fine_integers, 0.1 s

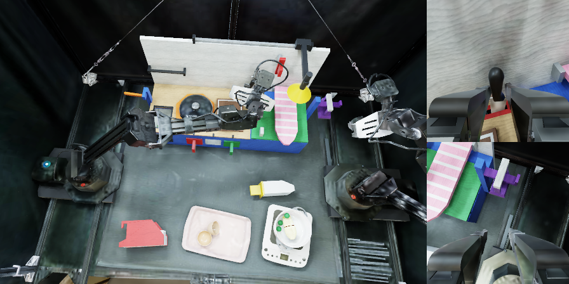R 150 -382 275, 48 18 -86, 32 -95 -1, 25. L 325 -82 173, 87 -6 -48, -19 -96 -22, 15. Camera -230 26 990, 38 1 -93, 6 -100 1
15011,-38234,27523,-28969,-4741,-8007,2531,32544,-8188,17265,-25901,4297,-15493,1529

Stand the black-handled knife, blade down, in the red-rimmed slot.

15000,-38245,27498,-28981,-4729,-7999,2594,32491,-7619,16385,-26641,2768,-15995,0
